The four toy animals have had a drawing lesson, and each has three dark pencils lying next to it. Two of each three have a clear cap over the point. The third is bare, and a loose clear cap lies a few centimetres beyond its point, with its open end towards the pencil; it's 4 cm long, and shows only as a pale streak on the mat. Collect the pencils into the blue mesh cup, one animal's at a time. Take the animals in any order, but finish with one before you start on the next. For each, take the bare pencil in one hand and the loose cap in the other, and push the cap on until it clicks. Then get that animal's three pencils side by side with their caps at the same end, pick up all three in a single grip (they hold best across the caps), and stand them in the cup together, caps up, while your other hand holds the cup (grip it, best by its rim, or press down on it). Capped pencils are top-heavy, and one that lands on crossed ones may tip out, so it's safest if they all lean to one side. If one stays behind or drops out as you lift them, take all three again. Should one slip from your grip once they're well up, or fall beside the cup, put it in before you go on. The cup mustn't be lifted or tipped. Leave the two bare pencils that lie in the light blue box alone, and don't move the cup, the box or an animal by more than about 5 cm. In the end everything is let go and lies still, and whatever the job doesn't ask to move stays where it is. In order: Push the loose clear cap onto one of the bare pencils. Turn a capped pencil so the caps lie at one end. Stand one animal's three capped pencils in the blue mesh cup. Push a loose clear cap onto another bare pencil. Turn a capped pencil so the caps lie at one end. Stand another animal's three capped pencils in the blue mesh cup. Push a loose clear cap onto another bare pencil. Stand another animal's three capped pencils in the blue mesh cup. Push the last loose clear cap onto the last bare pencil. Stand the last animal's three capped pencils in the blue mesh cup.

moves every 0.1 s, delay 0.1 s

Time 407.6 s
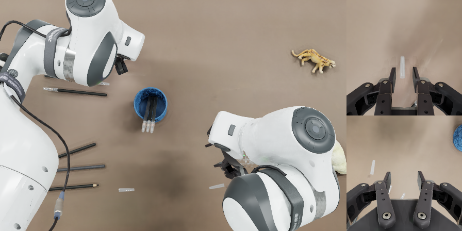C583 R525693251472595488462500592050e595583160 L462717318500600499540500408031e427621207

L501509502
L502509504
L502509505
L503509506
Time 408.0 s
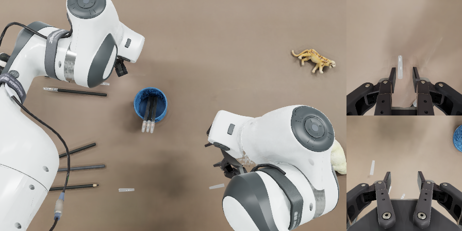C583 R525693251472595488462500592050e595583161 L461719317499600498540499408031e427621207

L503510507
L503509507
L503508507
L503507508
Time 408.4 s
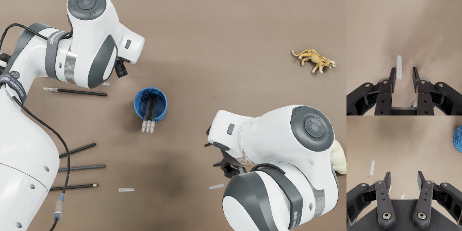C583 R525693251471595488462500592050e595583161 L461720316499600498540499408031e427621207

L504506508
L504506508
L504506508
L503506507
L503505505
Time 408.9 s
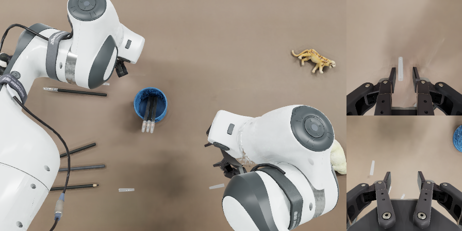C583 R525693251471595488462500592050e595583161 L461720317499600499540499408031e428622207

L502503504
L502501503
L502501503
L502501503500500499468
